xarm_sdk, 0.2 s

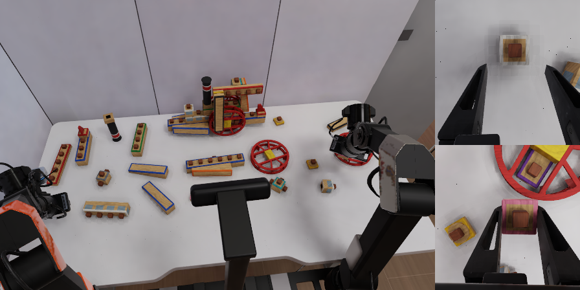R 350 -418 73, 44 -23 -87, -49 -87 -1, 31. L 268 452 56, 49 10 -87, 20 -98 0, 55. Camera -175 45 830, 62 -7 -78, -11 -99 0
right.set_servo_cartesian([350.3, -418.4, 72.7, -179.0, -30.1, -29.9])
right.set_gripper_position(268)
left.set_servo_cartesian([267.8, 451.8, 56.4, 180.0, -30.0, 11.7])
left.set_gripper_position(481)

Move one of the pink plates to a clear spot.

right.set_servo_cartesian([410.5, -378.5, 67.4, -178.7, -29.7, -17.6])
right.set_gripper_position(0)
left.set_servo_cartesian([267.6, 451.7, 56.6, 180.0, -29.9, 11.6])
left.set_gripper_position(474)
